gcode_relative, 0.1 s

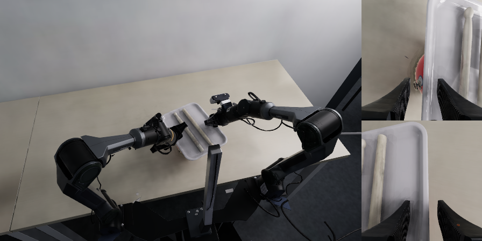R 284 -150 121, 46 37 -81, 31 -92 -25, 35. L 225 35 127, 44 -25 -86, 30 -86 40, 35. Camera -292 105 895, 61 -12 -78, -20 -98 0

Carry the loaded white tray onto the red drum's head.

T1 G91 G1 X-0.5 Y-0.6 Z1.3 A0.0 B0.0 C0.0 S36.2
T2 G91 G1 X0.0 Y0.0 Z0.0 A0.0 B0.0 C0.0 S36.0
